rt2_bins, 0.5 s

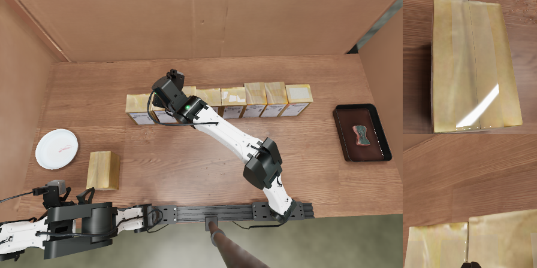R 434 188 218, 64 45 -63, 2 -82 -57, 0. L 92 470 171, 72 -19 -66, -6 -98 21, 93. Camera 34 43 908, 32 0 -95, -3 -100 -1

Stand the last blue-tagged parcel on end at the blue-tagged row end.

0 128 128 128 128 128 128 255 128 120 119 133 127 126 0
